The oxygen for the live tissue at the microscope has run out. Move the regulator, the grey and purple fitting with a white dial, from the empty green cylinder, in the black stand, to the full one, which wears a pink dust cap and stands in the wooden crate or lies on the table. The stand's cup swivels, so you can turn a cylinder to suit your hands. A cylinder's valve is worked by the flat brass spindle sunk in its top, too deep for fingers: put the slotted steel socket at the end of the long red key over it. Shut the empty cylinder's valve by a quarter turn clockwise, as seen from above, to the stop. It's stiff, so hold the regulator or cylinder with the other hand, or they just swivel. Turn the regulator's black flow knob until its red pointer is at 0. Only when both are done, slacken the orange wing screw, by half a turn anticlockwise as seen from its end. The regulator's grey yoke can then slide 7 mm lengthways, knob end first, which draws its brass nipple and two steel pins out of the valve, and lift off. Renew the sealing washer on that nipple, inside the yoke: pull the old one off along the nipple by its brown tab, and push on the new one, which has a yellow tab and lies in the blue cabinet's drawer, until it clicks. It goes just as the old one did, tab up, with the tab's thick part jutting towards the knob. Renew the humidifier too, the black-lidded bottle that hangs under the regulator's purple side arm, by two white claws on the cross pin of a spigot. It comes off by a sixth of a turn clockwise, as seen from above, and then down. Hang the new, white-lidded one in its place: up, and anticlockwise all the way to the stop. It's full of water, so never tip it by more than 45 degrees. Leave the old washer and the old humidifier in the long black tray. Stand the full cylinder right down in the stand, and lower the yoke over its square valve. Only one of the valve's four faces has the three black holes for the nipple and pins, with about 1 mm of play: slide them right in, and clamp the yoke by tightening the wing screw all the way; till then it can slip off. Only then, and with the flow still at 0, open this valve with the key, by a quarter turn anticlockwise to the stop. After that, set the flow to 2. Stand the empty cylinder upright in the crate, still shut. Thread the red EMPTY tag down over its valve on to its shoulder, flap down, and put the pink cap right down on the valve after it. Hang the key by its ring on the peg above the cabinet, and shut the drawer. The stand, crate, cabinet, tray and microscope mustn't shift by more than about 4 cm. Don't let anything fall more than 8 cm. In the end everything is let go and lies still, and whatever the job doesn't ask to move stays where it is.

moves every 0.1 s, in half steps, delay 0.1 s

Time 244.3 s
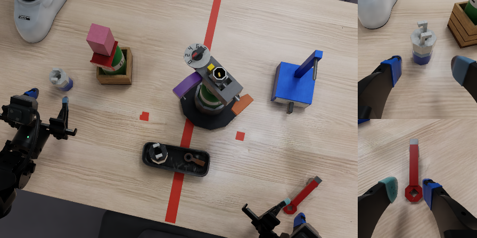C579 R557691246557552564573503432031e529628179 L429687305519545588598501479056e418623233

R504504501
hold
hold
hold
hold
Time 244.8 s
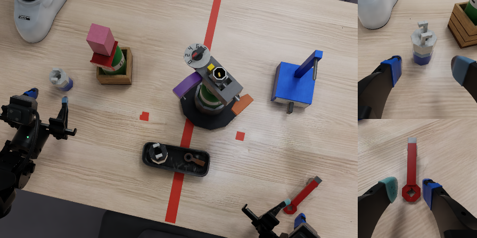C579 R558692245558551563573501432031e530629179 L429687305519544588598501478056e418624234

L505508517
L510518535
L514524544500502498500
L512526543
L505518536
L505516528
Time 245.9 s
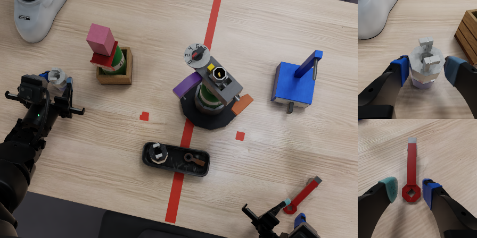C579 R558692246558551563573501432031e530629180 L432692317520543588598500478038e429629244

L502504500498500502464
hold
hold
hold
hold
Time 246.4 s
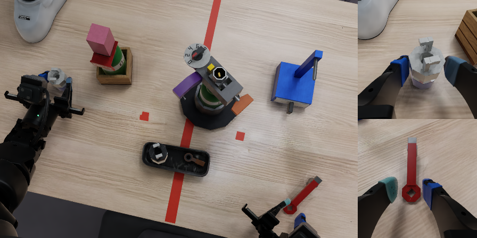C579 R558692246558551563573501432031e530629180 L431692317519543588598500478038e429629244

hold
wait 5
L500496498500494498490
L500490498500486500490
L496490499500466500490
L496492499502450498490
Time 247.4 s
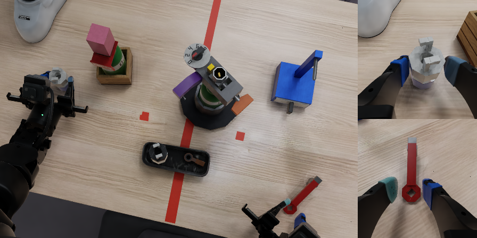C579 R558692246558551563573501432031e530629180 L432692317514544589599501484038e428629243

L494492501504444497490
L498492502506444497490
L496492503506452497490
L494492503504460497490
L495498505504474497490
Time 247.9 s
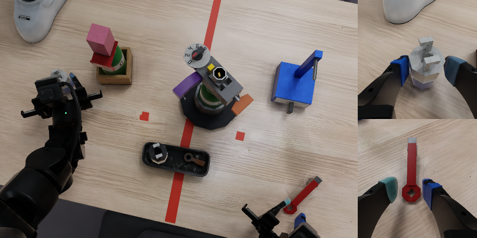C579 R558692246558551563573501432031e530629180 L431692316472544585595502531038e435634239

L495502505504486499490
L491502504504494501520
L490500500502496500520
L490498500502496500517
L490494502
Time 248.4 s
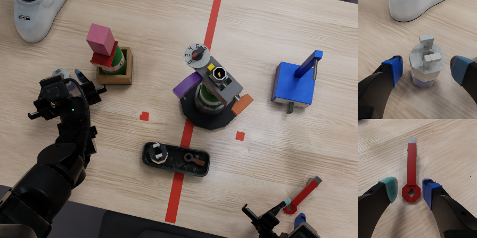C579 R558692246558551563573501432031e530629180 L432692316465544583592501538055e439635241

L490494502
L490494502
L492494503
L494496503
L496498501
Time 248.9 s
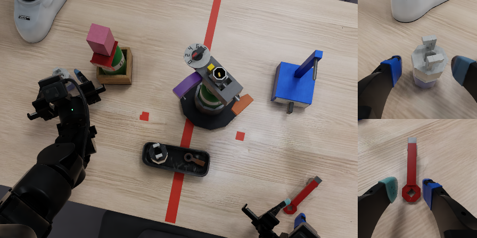C579 R558692246558551563573501432031e530629180 L431692316464543583592500539056e439635240

hold
hold
hold
L509488480
L517478460
L516478454498520498500
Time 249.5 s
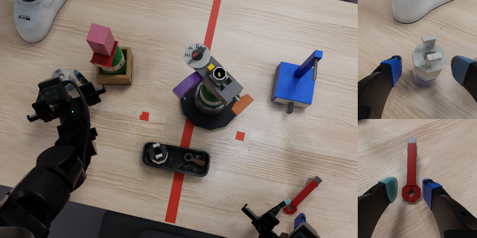C579 R558692246558551563573501432031e530629180 L432691314464542583592500540056e437634238

L509480460498536498500
L495486470498548502500
L494496481498556500500
L488496488498550502500
L484498489499540504500
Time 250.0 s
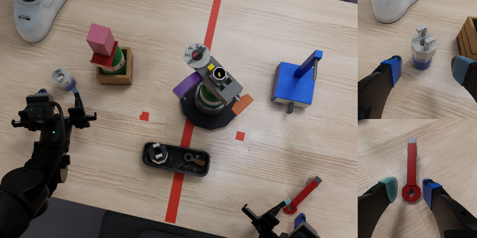C579 R558692246558551563573501432031e530629180 L433687307496543590600499505056e423628231

L490502490498530502500
L492504491498520502500
L497502494500510502500e499500496
hold
hold
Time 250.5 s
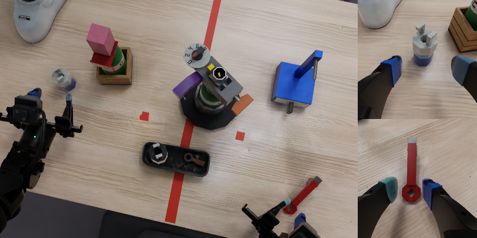C579 R558692246558551563573501432031e530629180 L430686306513543589599501485056e419625232

L504504497
L504504497
hold
L508514513498504500500
L515524528498508500500
L514524542
L508524545
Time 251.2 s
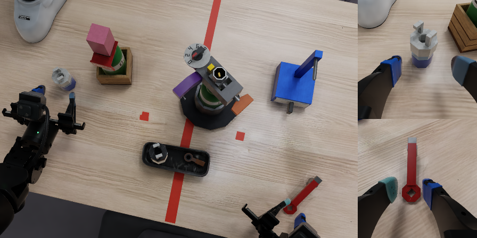C579 R558692246558551563573501432031e530629180 L432690309516544588598500483056e422627234

L505518538
L503512530
L499506516500500502460
L499500508500502500460
L500498502500502500460
